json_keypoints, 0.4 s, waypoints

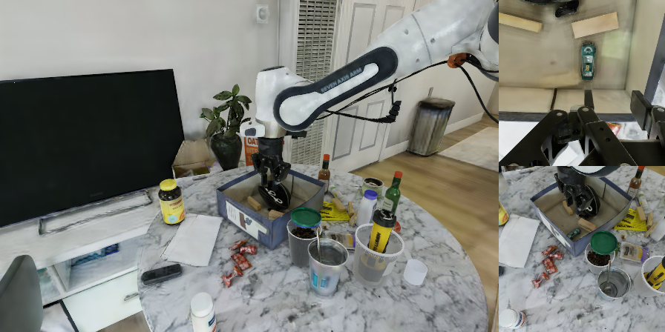R 721 83 191, 1 0 -100, -100 -1 -1, 42. Camera 267 607 601, 65 -62 -45, -70 -71 -2
{"arm": {"points": [720.7, 83.0, 310.7, 752.6, 83.1, 190.9, 690.2, 82.3, 190.5]}}

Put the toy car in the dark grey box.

{"arm": {"points": [710.2, 82.0, 312.3, 740.9, 83.2, 192.3, 679.0, 82.7, 192.4]}}
